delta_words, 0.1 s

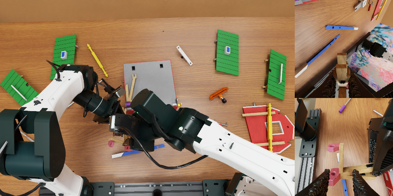R -65 597 95, -66 75 -8, 1 11 99, 31. L -80 655 157, 73 59 -35, 64 -76 6, 16. Camera 789, 0 94 35, 100 0 0

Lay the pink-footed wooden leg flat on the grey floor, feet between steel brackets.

R left 7 down 20 near 2 cw 3 tipright 2 close 1 L right 0 close 16
